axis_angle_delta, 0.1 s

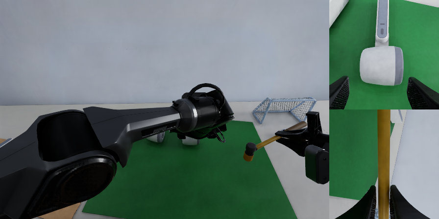R 353 -330 133, 74 50 -44, 37 25 90, 13. L 408 -87 87, 55 4 -83, 6 -100 0, 64. Camera 11 5 470, 81 1 -59, 2 -100 2

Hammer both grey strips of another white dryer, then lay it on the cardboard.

right position: 0.0 0.0 0.0; gripper: 0.0
left position: 0.1 -0.3 0.0; rotation: -0.42 -0.64 -0.64 0.6; gripper: 6.4
